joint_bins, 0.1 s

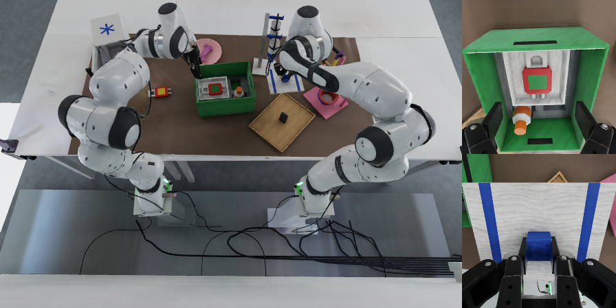R joints 31 -20 -7 -127 -3 109 20, 422 -232 256, 1 0 -100, 12 -99 0, 27. L joints -10 -11 -17 -123 -17 119 -111, 471 159 233, 3 -24 -97, 100 9 1, 83. Camera -310 20 1193, 36 -1 -93, 1 -100 1

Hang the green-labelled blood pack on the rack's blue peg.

128 128 128 128 128 128 128 1 126 132 125 128 129 133 123 237
